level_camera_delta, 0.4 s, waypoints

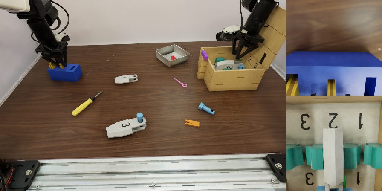R 354 354 633, -21 98 0, -1 0 100, 33. L -351 380 644, 4 98 20, 99 -1 -17, 27. Camera 454, -2 66 75, 100 3 0

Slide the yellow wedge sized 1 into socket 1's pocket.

R500500500500500500499 L501500500500501499473
